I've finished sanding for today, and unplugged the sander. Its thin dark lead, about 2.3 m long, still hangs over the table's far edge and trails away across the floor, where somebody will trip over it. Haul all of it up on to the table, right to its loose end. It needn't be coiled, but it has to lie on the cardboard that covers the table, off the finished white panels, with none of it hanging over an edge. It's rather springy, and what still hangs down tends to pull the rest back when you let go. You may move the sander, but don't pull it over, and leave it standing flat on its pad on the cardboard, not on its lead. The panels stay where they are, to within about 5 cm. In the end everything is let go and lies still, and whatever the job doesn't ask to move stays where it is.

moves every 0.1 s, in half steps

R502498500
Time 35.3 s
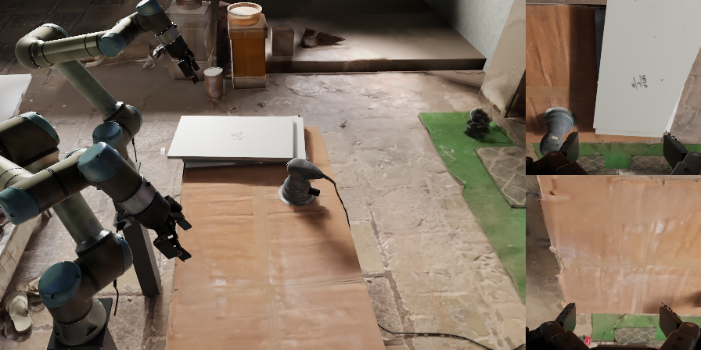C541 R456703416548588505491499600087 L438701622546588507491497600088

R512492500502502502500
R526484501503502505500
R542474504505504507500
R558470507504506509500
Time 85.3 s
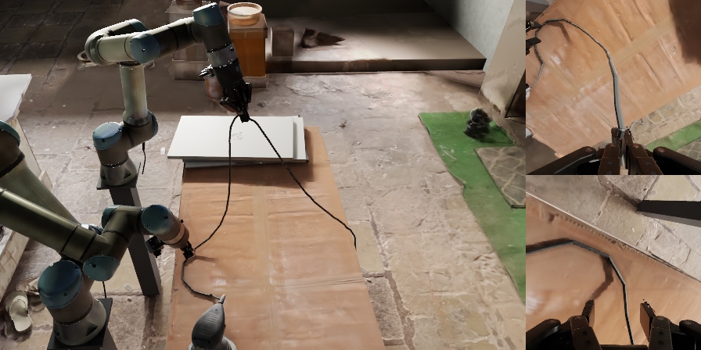C541 R438776477510589545448466579051 L483677520530594482555499584006

L292408652504510511495
L303432648504508509495
L321452640504508509495
L342470625505508507495
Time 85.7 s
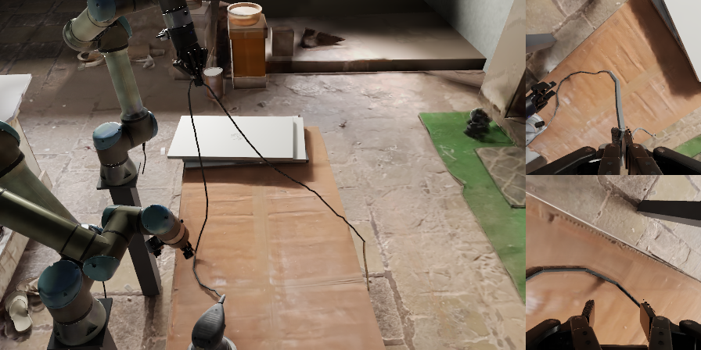C541 R438776477510589545448466579051 L448665547524596483559499581006

L366482609503506507495
L390492589503506505495
L420498567
L452502540
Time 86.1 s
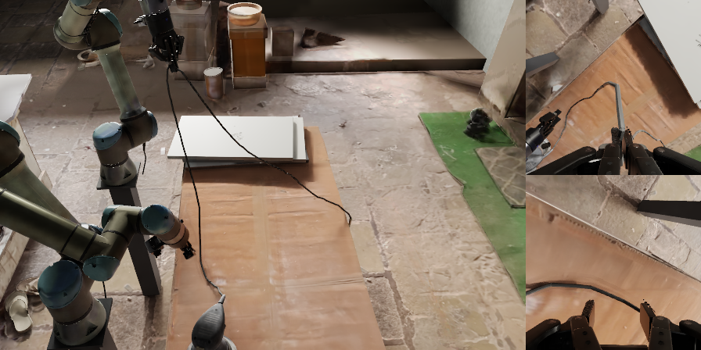C541 R438776477510589545448466579051 L430662562521596484561500579006

L481504517
L495504503
hold
hold
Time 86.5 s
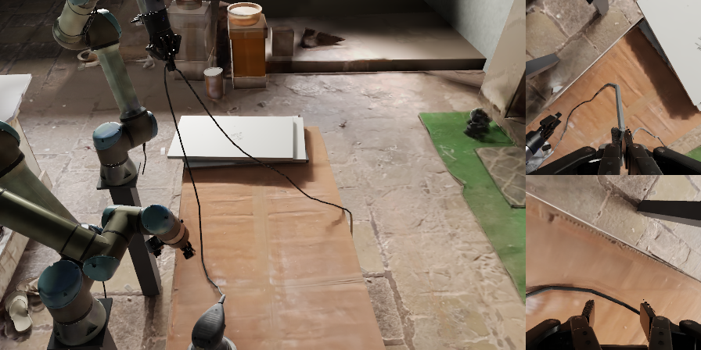C541 R438776477510589545448466579051 L428663563521596484562500579006

hold
hold
hold
hold
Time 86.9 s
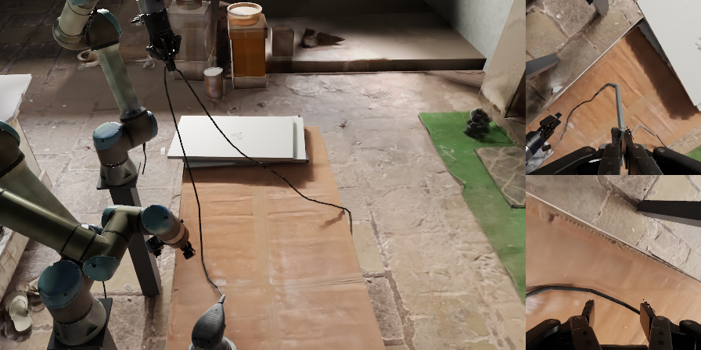C541 R438776477510589545448466579051 L428663563521596484562500579006

hold
hold
hold
hold
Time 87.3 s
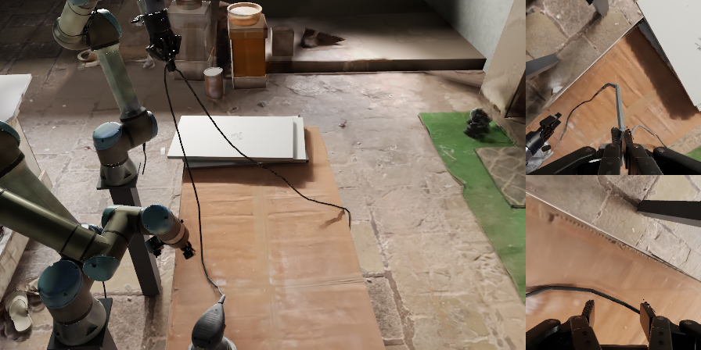C541 R438776477510589545448466579051 L428663563521596484562500579006

hold
R504498501
R516492499
R537480497498502502500
R558470495495504503500
R578464496491504504500
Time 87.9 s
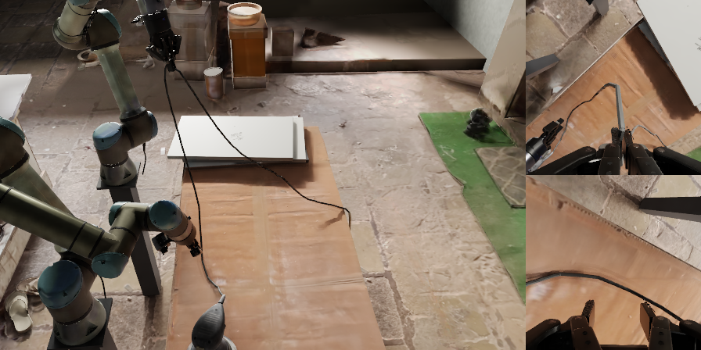C541 R446772476510589544450467580051 L428663563521596484562500579006

R596460498491504504500
R615456503489506504500
R633456509487508504500
R647460517485510503500
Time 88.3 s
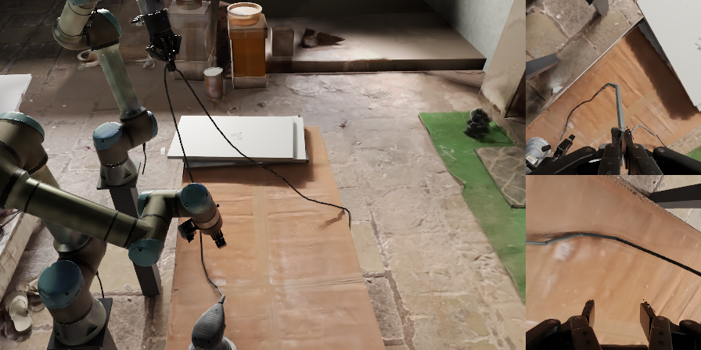C541 R467764477510592537454472584051 L428663563521596484562500579006

R660466526485510503500
R668474537485512503500
R676484551486512501500
R677496564486512499500
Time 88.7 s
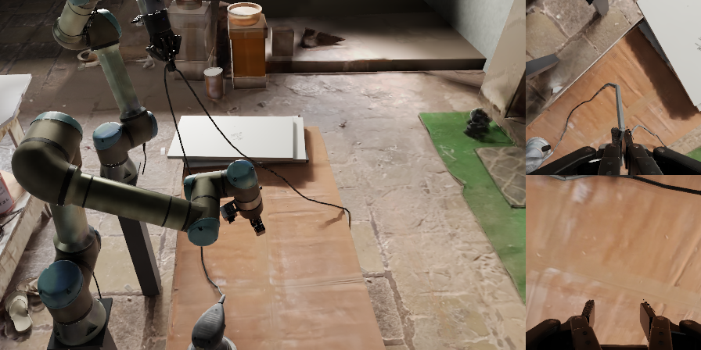C541 R498759484512595527460479589051 L428663563521596484562500579006

R675508577486512497500
R671520589486514497500
R662534601487514495500
R648544609489514496500
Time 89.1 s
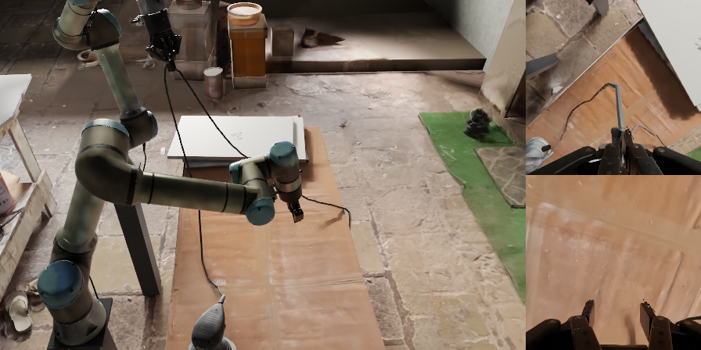C541 R529762500516597518468488594051 L428663563521596484562500579006

R633554616489514494500
R618562620491514492500
R602568619491514492500
R586570616493514493500
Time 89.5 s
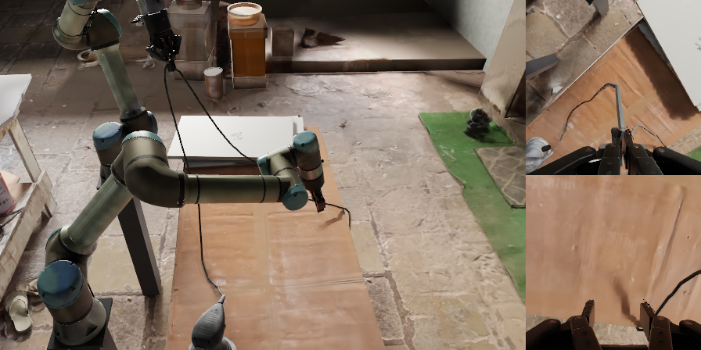C541 R550772521522597511476494597051 L428663563521596484562500579006

R569570611493514493500
R552570603494512491500
R538566592496510491500
R528558578497508493500
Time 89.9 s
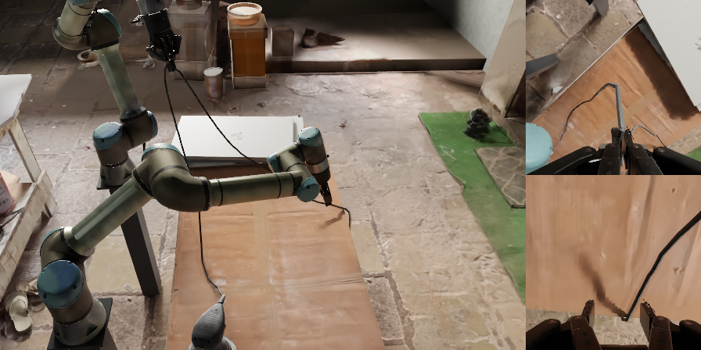C541 R560783539528596506483499599051 L428663563521596484562500579006

R519548563499506496500
R512538547498504498500
R505526529
R501516514
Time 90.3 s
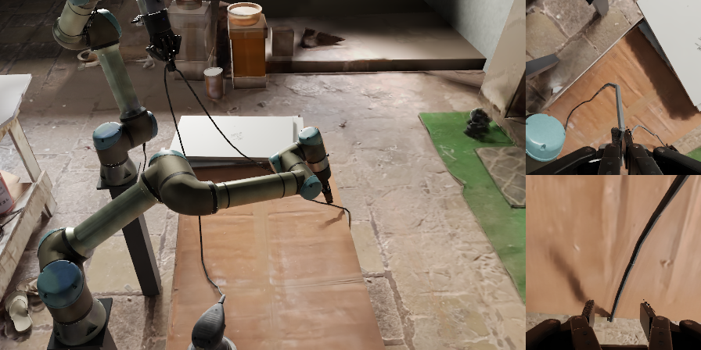C541 R563788546530595505485499599051 L428663563521596484562500579006

R497508506
R498506502
R498506502
R498504502
R498504502
R498504502
R498504502
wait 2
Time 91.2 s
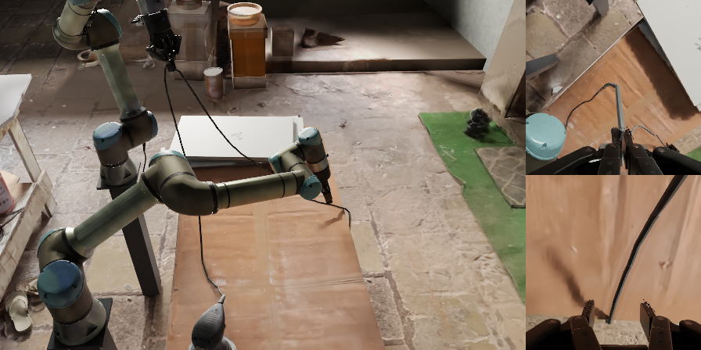C541 R562789547530595505485500599051 L428663563521596484562500579006

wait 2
R504512503
R506524503500498500500
R509530506
R507526505500496498500
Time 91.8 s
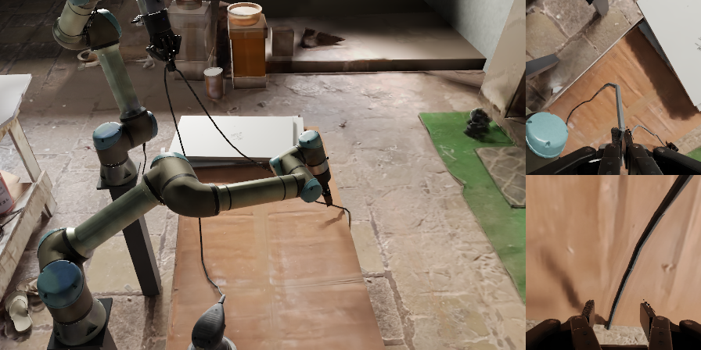C541 R563793547530595505485500599051 L428663563521596484562500579006

R507526505
R505522505
R504522503
R504516503
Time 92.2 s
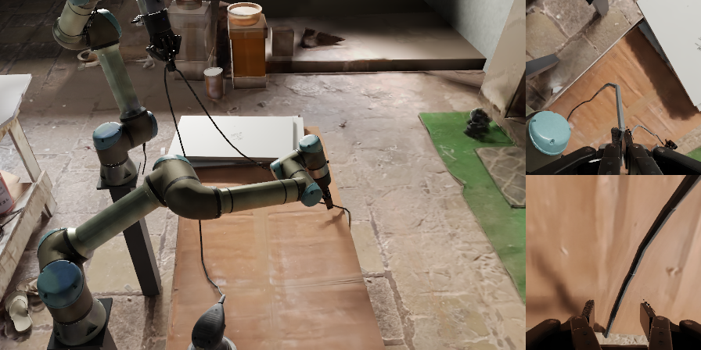C541 R564798548530595505484500599051 L428663563521596484562500579006

R504516503
R502518502
R504514503
R504510503
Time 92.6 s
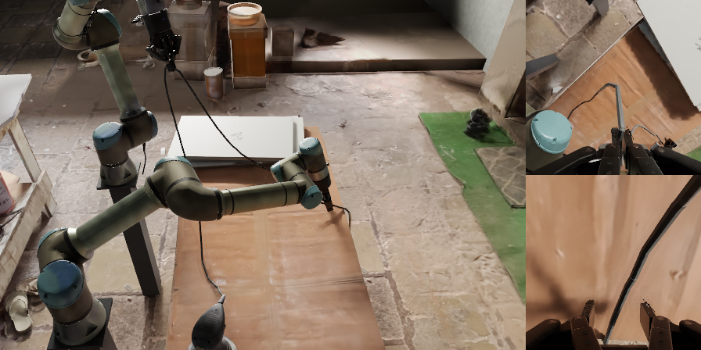C541 R564801548530595505484500599051 L428663563521596484562500579006

R504510501
R502506500
R502506500500498500500
R502504500500498500460
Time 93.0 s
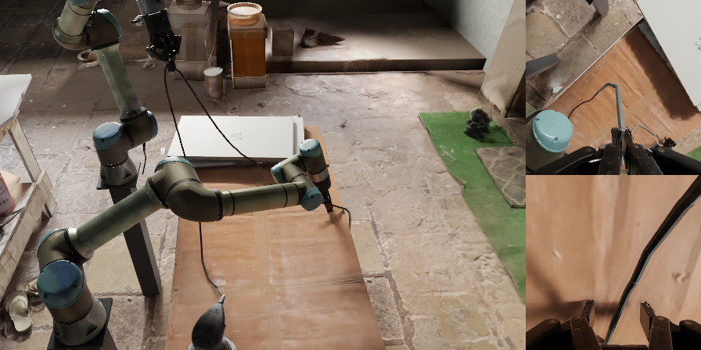C541 R564803548530595505483500599051 L428663563521596484562500579006

R502502500500498500460
R502498500500500500460
R502496500500500500463
R502496500500500500478
